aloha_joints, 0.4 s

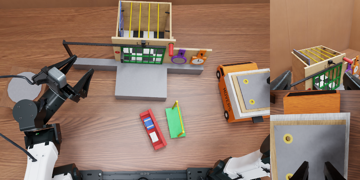R joints -39 101 94 -78 -18 -42, 301 -428 188, 26 17 -95, 10 -98 -15, 21. L joints 10 57 24 45 50 -9, 311 178 306, 76 -64 14, -65 -76 1, 60. Camera 32 31 893, 33 0 -94, -2 -100 0
[0.180, 1.001, 0.414, 0.787, 0.873, -0.156, 0.64, -0.678, 1.757, 1.648, -1.363, -0.316, -0.741, 0.22]

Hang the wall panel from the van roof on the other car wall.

[0.180, 1.001, 0.414, 0.787, 0.873, -0.156, 0.64, -0.745, 1.852, 1.741, -1.405, -0.257, -0.859, 0.21]
